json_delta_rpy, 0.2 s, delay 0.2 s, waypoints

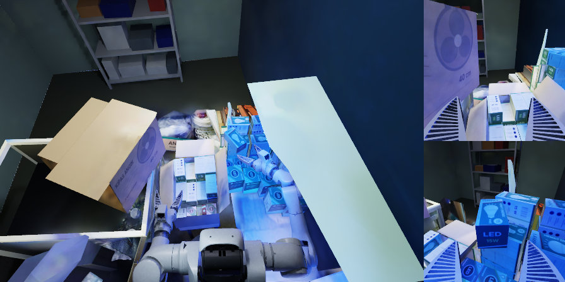R 602 -170 341, 77 47 -42, 52 -85 0, 114. L 345 263 373, 94 1 -34, 0 -100 -2, 119. Camera -90 15 1524, 55 2 -84, -1 -100 -3

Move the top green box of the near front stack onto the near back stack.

{"right": {"position": {"x": 21.4, "y": 13.7, "z": -9.6}, "rotation": {"roll": 0.2, "pitch": -0.2, "yaw": -0.8}}}
